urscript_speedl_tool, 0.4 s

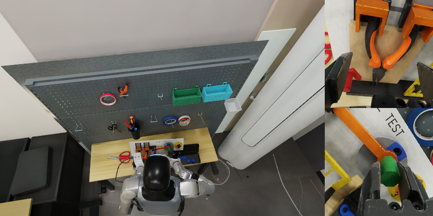R 53 1120 425, -31 34 89, 59 -66 46, 19. L -133 1168 386, -3 59 81, 100 -2 5, 80. Camera 1328, 0 82 57, 100 0 0

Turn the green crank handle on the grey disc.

speedl(in_tool([0.010, -0.010, 0.006, -0.01, -0.01, 0.00]), a=5) # right
rq_move(227) # right
speedl(in_tool([-0.003, 0.001, 0.057, 0.00, 0.00, 0.00]), a=5) # left
rq_move(8) # left
